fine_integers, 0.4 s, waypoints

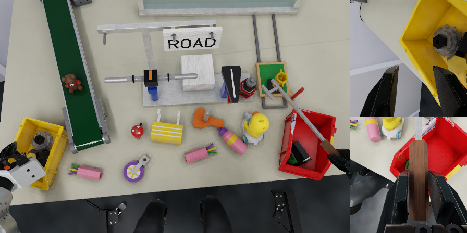R 233 -354 165, 52 41 -75, 51 -85 -11, 20. L 262 394 124, 80 7 -60, -57 -24 -78, 36. Camera 138 14 821, 28 0 -96, -2 -100 0
23285,-35436,16517,-26143,-6646,-9302,2037,26204,39377,12410,-18980,14331,-8845,3622

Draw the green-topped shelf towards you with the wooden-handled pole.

22674,-32670,16276,-23750,-9540,-9155,836,26215,39348,12400,-18988,14322,-8873,3680
